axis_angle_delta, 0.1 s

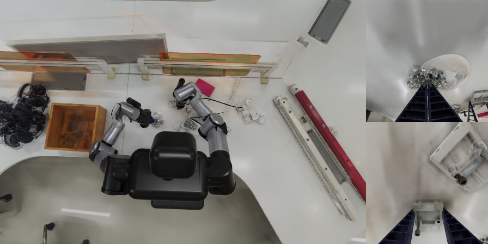R 429 -6 13, 0 12 -99, -100 -4 0, 44. L 298 158 24, -4 -33 -94, 99 -13 1, 3. Camera 65 -55 1385, 17 1 -99, 3 -100 0

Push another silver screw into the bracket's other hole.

right position: 0.0 0.0 0.0; gripper: 0.0
left position: -0.1 0.0 0.3; rotation: 0.46 0.88 0.11 0.1; gripper: 0.0
